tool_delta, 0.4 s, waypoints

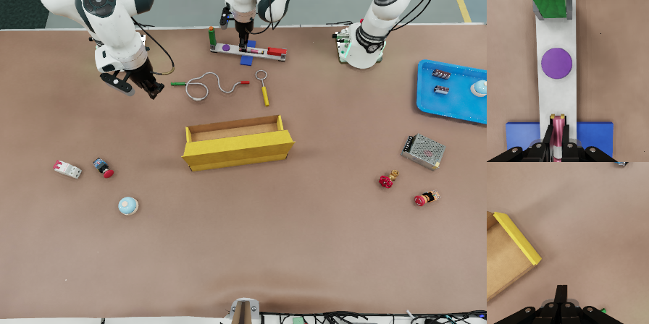R -303 801 534, 0 100 0, -88 0 47, 1. L -6 1017 916, 0 100 -1, 17 1 99, 13. Camera 1044, -1 94 35, 100 1 0

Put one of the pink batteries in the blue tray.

R500500500500500500499 L492497449500499500487
